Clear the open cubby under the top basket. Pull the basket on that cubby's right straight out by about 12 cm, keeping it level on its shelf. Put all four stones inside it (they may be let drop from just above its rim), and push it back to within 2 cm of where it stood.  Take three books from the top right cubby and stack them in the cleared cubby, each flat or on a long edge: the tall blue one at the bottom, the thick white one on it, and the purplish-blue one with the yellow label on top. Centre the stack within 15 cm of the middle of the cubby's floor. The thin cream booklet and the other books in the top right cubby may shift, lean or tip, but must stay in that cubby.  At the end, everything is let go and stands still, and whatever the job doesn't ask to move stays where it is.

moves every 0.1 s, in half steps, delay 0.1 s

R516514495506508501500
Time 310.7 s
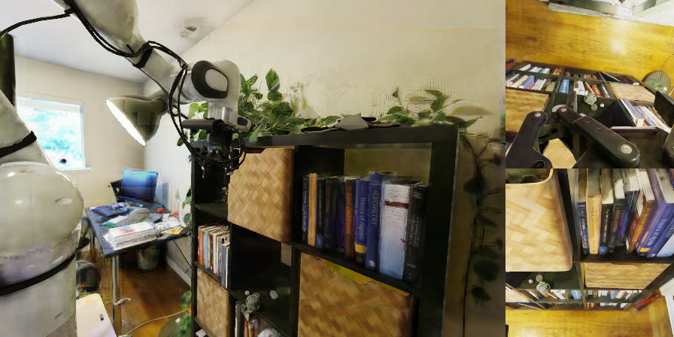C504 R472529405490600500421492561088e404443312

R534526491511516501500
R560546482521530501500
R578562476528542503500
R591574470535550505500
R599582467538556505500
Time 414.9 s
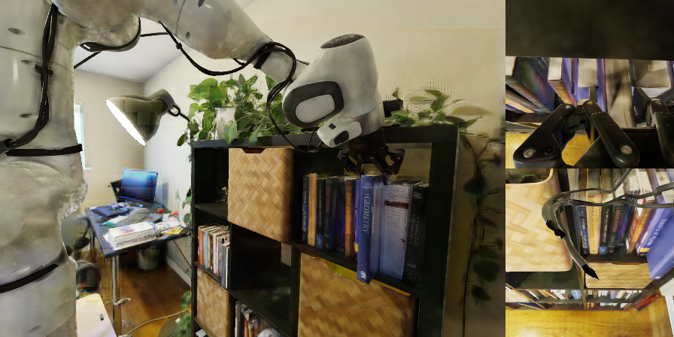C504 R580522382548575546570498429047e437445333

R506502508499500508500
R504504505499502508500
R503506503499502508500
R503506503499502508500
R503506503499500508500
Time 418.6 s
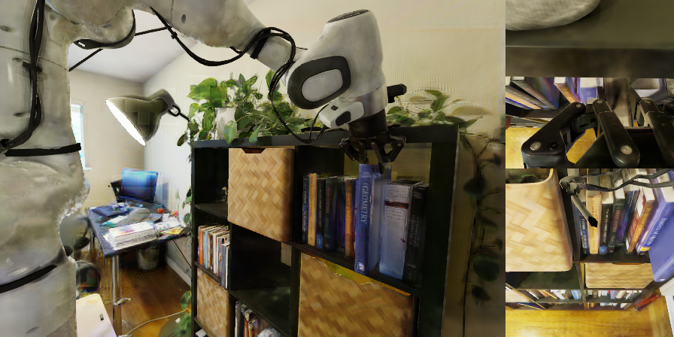C504 R578514380545577545570500429029e435444331

R509502505
R509500505
R509500505
R511500504
R511500504
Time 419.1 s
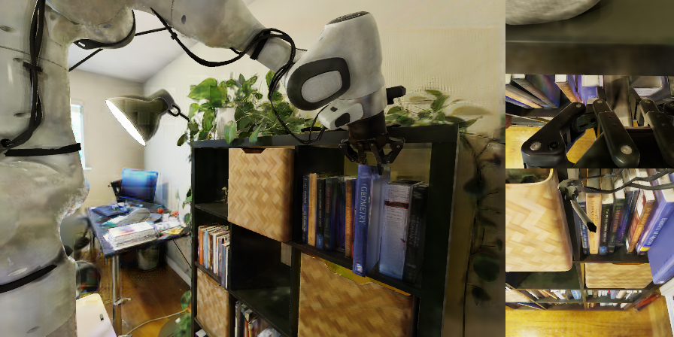C504 R578515381545577545571501429029e435444331

R510498502
R510498502
R507498502
R506498501
hold
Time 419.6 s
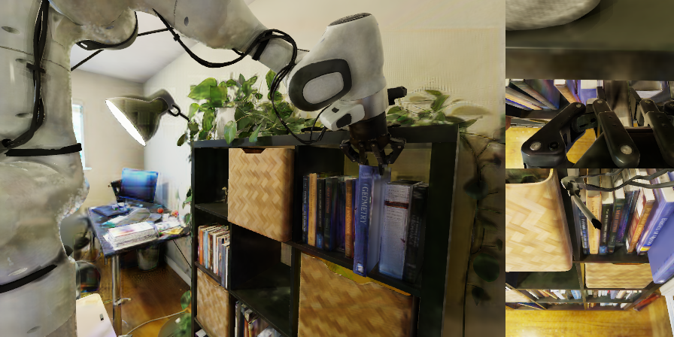C504 R579515381545577545571501429029e436444331

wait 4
R479500481
R459500461
R425498429500496500490
R393498402500492500490
R359500380500488500490
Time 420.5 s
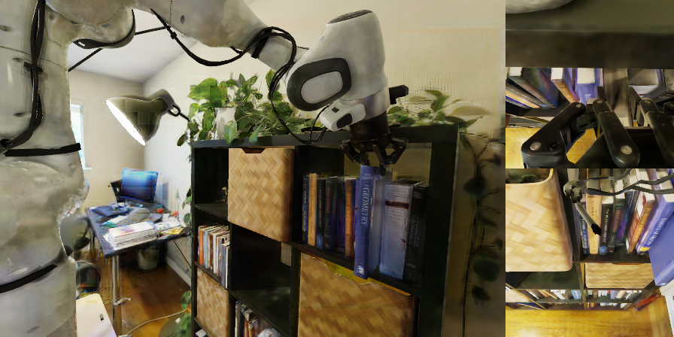C504 R577515377545576546571500429029e433444330

R335502368498484501490
R318534405498470501490
R308564447500454503490
R317596509503442503490
R332616556504434505490
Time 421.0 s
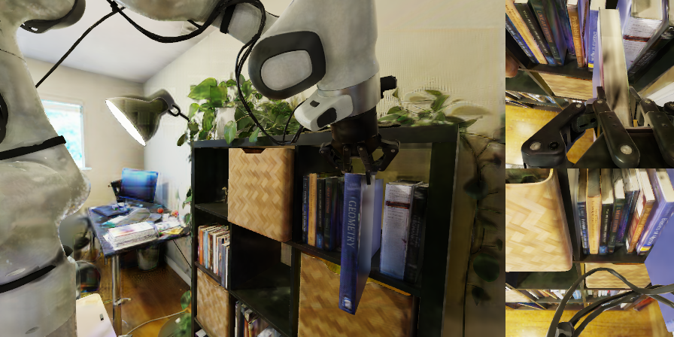C504 R555520359539577551581498441029e416441321

R348624586503430503490
R360624597504428502490
R365622601504430499490
R371620599505430496490
R374620602507432492490
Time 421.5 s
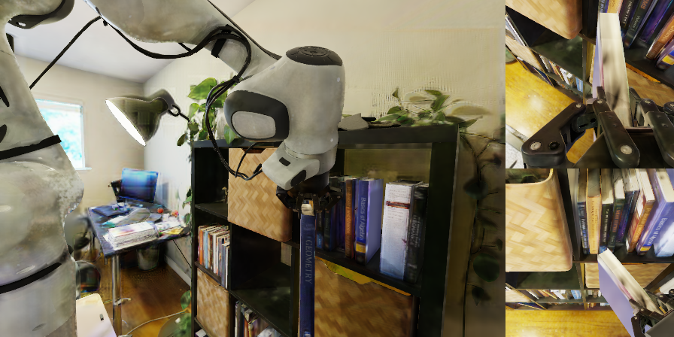C504 R531544373515577562598497480029e416442319

R375616603508434491490
R376612608512438486490
R377610609512440483490
R379610611514442479490
R379610611512442477490
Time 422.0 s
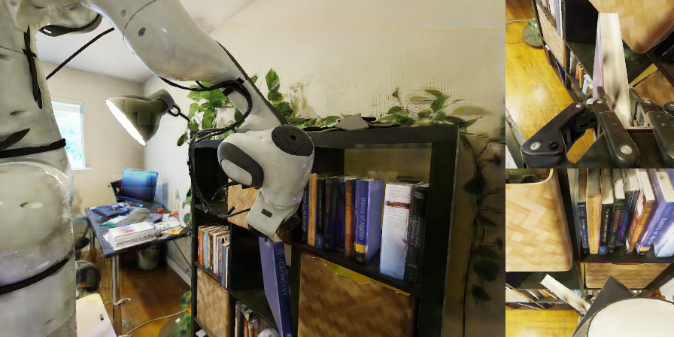C504 R512566394497573568597485520029e427442326

R381610611513444474490
R384612611513444474490
R406614609518448468490
R429616606523452461490
R465612597529462456490
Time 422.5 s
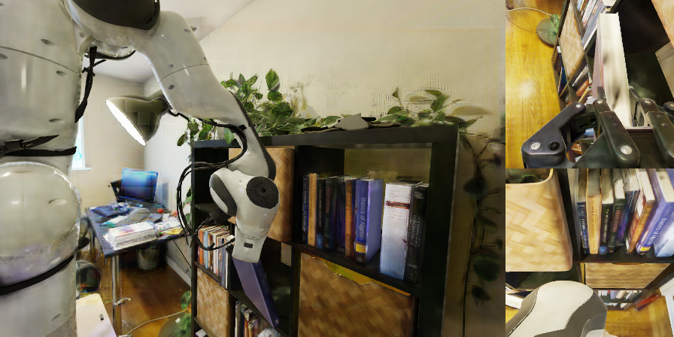C504 R493587416488569571580464549029e439447344

R491608587535468454490
R513602577542476453490
R527598568546480452490
R530596560549484453490
R533596553551488451490
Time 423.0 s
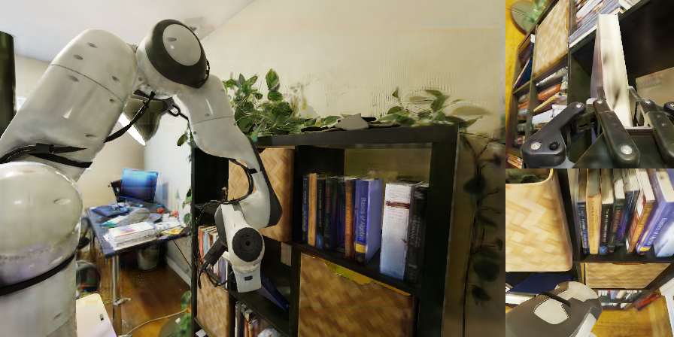C504 R494608432495557582554432550029e454463364

R530596547555490453490
R527596543556492455490
R521604539559492455490
R517612537559494455490
R512626534560494457490
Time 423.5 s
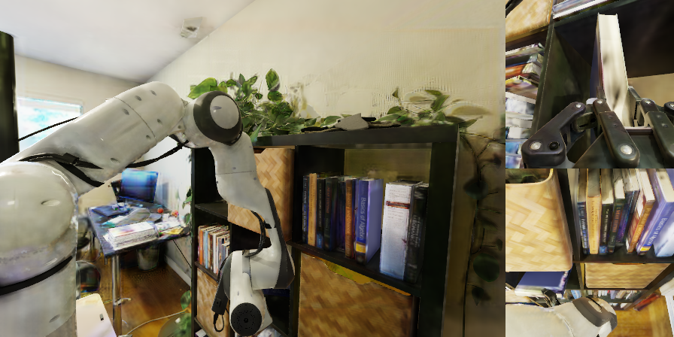C504 R502629439504533594525408531029e471491375

R507638531560496460490
R499628524552496469490
R494616518546498478490
R488584514535498490490
R489562512526500497490
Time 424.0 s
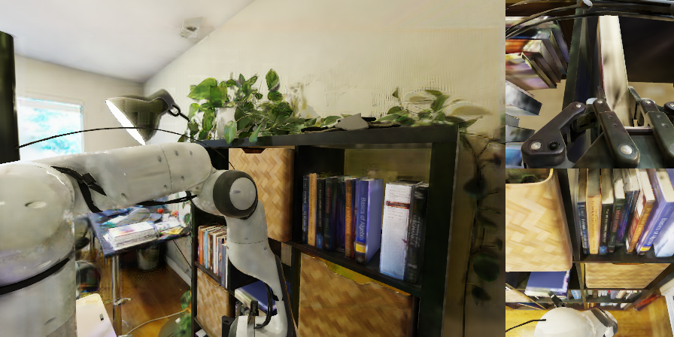C504 R505656443506510599500400510029e480530375

R487546506518500503490
R483536501511500507490
R479528496509500508490
R475522492507500512490
R474516490507500512490
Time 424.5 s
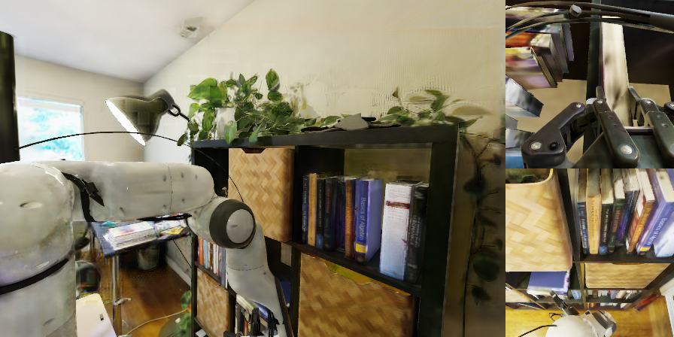C504 R507664446505502600495400503029e479545372

R473512489504500512490
R472510487504500512490
R470510485504500512490
R469510487504500512490
R470508485504500512490
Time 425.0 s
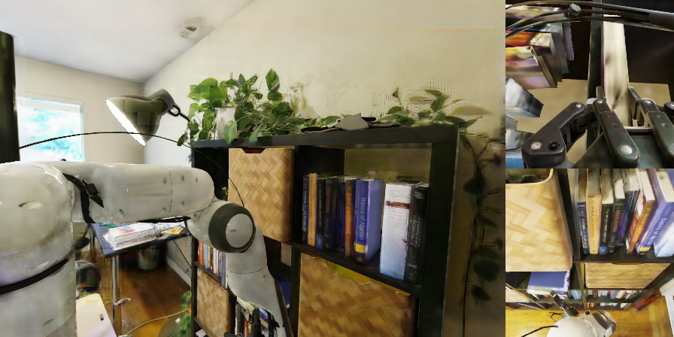C504 R507665446506501600496400501029e478547372

R470508485503500510490
R470508485502498509490
R473508486501496507490
R474510487498496507490
R476510489497496505490
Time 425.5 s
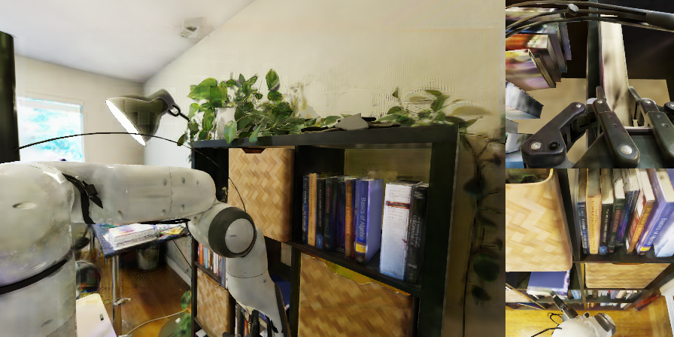C504 R507664446508499600498400499029e479548370

R478510489497496505490
R480510491497496505490
R481508492495496504490
R484508493497496503490
R484508493
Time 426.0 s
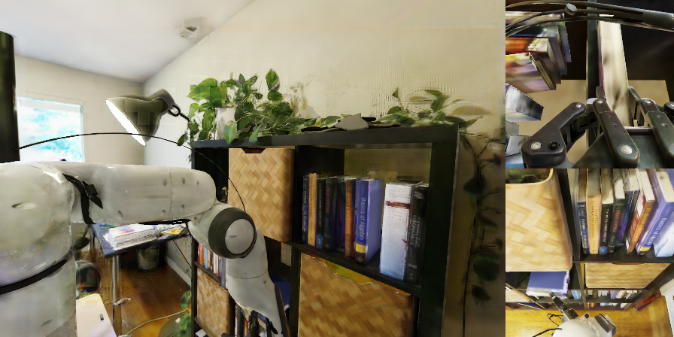C504 R506664445507498600499400499029e479548370

R485508494
R493506495497496503522
R500502497497496503522
R487500484497496503522
R480496472496500501515
R468484454496502501505
